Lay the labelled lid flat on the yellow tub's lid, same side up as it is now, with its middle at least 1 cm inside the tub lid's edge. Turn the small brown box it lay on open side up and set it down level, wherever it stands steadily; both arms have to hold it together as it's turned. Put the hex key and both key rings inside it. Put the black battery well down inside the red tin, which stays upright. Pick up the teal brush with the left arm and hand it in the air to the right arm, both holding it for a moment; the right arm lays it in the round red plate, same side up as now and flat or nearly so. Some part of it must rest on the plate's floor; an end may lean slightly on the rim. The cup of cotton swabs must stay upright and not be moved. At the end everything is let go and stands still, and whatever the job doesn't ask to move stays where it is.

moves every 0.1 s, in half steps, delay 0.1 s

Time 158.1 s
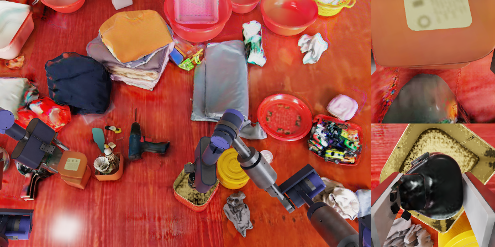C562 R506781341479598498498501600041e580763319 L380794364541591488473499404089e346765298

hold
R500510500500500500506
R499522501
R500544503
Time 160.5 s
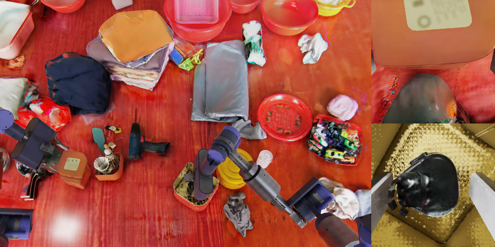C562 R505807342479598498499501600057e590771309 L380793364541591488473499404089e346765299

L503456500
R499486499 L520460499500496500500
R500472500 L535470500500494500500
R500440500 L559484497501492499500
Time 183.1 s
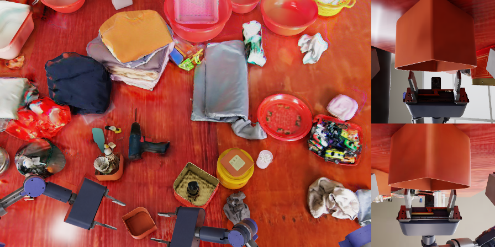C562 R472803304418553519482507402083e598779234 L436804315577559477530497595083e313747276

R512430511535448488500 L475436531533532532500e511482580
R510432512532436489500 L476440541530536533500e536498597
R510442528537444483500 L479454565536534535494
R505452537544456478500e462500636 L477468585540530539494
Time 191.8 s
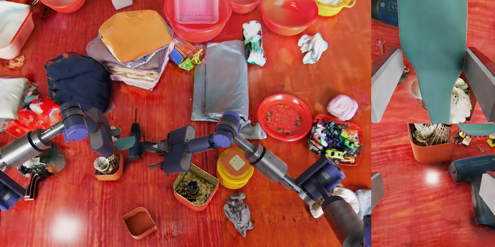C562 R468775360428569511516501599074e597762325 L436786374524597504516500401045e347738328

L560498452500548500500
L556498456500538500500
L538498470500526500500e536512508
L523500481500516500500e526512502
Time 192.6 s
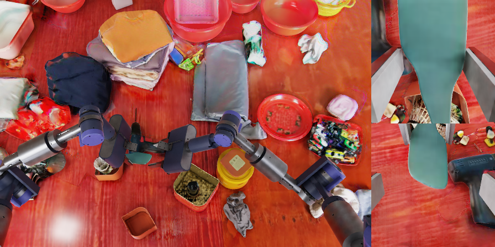C562 R468775361428569511517501599074e596762325 L448785363524597496483500401045e356739332

R490510499
R477520498
R467530497500502500495
R462536498500504500495
R466530499500502500491
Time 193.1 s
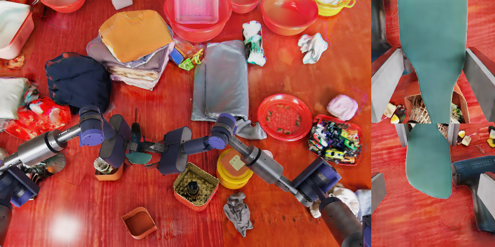C562 R462780361428569513518501598070e593763323 L448785363524597496483500401045e356739332

R475522501500500500492
R486510501500500500490
R496502499500500500490
R500500500500500500490
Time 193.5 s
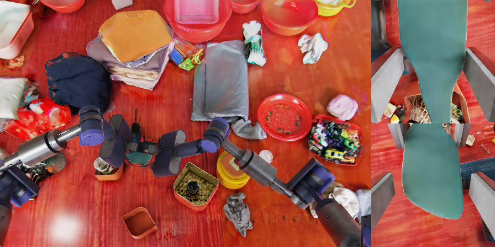C562 R459783361429569513518501598054e590763322 L448785363524597496483500401045e356739332

R500500500500500500490
R500500500500500500490
R500500500500500500490
R500500500500500500495
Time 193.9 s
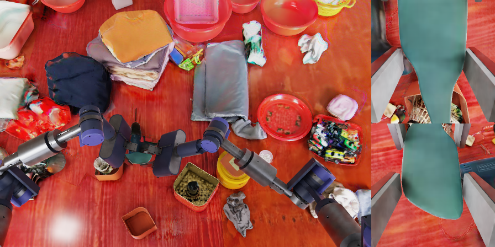C562 R459783361429569513518501598047e590763322 L448785363524597496483500401045e356739332

R500500500500500500495
R500500500500500500495
R500500500500500500505
hold
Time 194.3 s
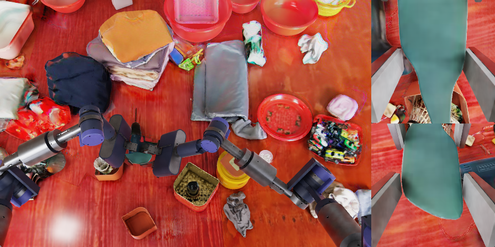C562 R459783361429569513518501598047e590763322 L448785363524597496483500401045e356739332

hold
L500500500500500500515
L500500500500500500515
L500500500500500500505
hold
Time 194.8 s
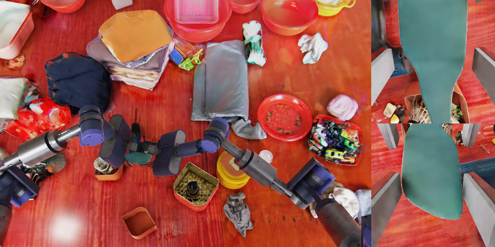C562 R459783361429569513518501598047e590763322 L448785363524597496483500401060e356739332

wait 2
L492488500
L486476503
L475470510500496500500
L465466514500490500500
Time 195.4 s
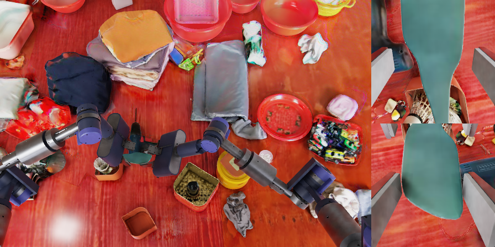C562 R459783361429569513518501598047e590763322 L445781364524597496484500401060e354738332

L459488525500472500500
L456512533500456500500
R513500504 L454528539500446500495
R524498509 L451538542500440500495e481536464
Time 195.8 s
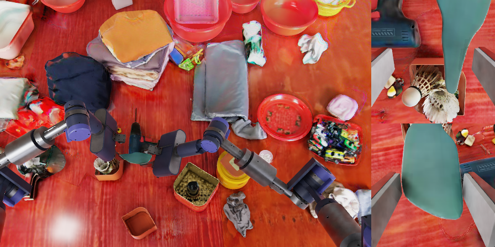C562 R459783361428569513518501598047e592763322 L436782371524597503515500401057e349739329

R553496519500502500500 L450538543500440500494e487536464
R578492528500504500500 L450534543500438500495
R598494538500508500500 L447526546500438500500
R609494540500512500500 L446522548500438500500
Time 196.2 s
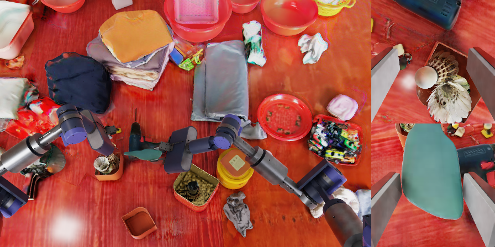C562 R474782366429568515521501598047e603764321 L426789380520597514558500418052e345744323

R614498541499516499500 L451528545500448500500
R615500543499518499500e575510471 L455534540500458500500
R615502543500520500500e573512464 L470528527500472500500e506518487
R612504540500520500500 L484522515500486500500e508516491
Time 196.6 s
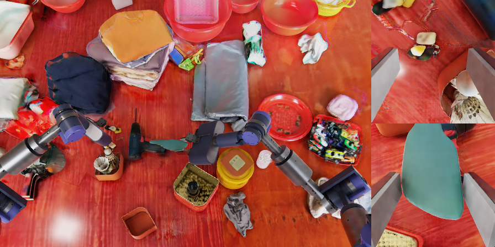C562 R498781375431569523533501594047e619765317 L416794389514597520581500441051e344747320

R612504540501520499500 L492512506
R614504541501522499500 L497504500
R614504541500524500500
R615504540500522500500
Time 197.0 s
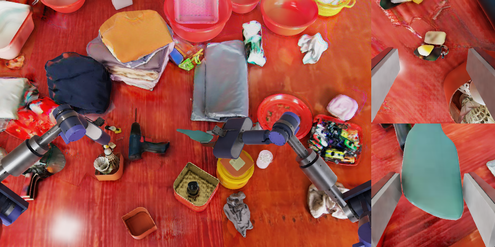C562 R521782384436569534548501588047e635765310 L415796390514597520582500443051e344748318

R615502540500522500500e557496458
R614502541500522500500e553496456
R614508539500522500500
R615510540500520500500
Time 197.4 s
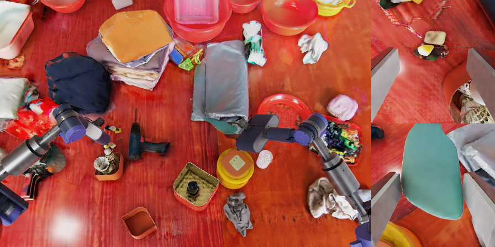C562 R545782392442569544561501579047e648763302 L415796390514597520582500443051e344748318

R614514539499518499500
R612518540499518499500
R611524539500518500500
R612528537500516500500e535490459
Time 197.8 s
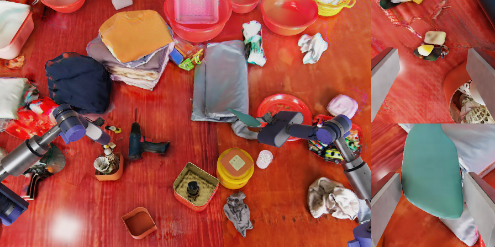C562 R566785400448569550570501571047e658759295 L415796390514597520582500443051e344748318

R609534537500514500500e527492462
R607538537500512500500
R608542536500512500500
R606542535500512500500
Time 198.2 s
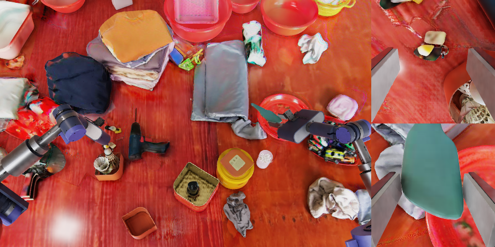C562 R591794409454569556577501563047e665757288 L415796390514597520582500443051e344748318

R595540532500510500500
R584536530500508500500
R558524520
R534514510499504501500e494506497
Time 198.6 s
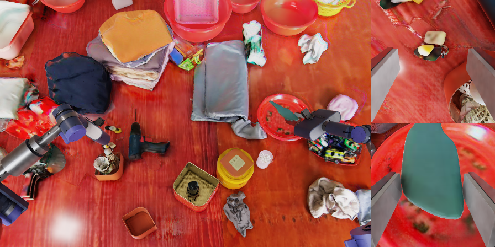C562 R607801414457569558581500559047e667755285 L415796390514597520582500443051e344748318

R514506505e491508498
hold
hold
hold
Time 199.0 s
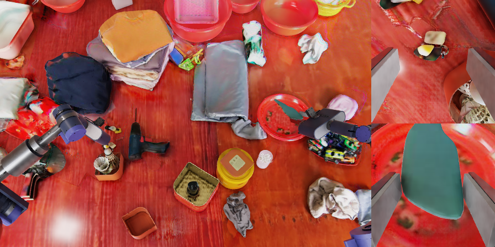C562 R611801416458569559582501558047e667756285 L415796390514597520582500443051e346748319

R500510500 L503508503494500503500
R499520501 L506518505492500506500
R499540504 L510540512485502511500
R499554504 L515562513478502515500
R496552502 L518566513478502515500
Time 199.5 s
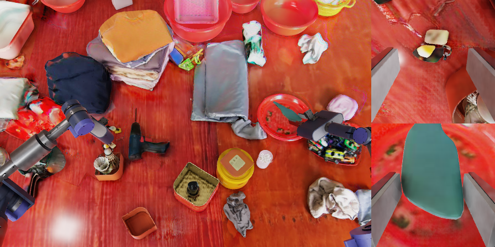C562 R611809416458569559582500558047e664758285 L417805392506599509582500443051e352747324

R496544502 L518568513481502512500
R497532503 L510560509489500506500
R499524501 L506550503
R500518500 L501534499
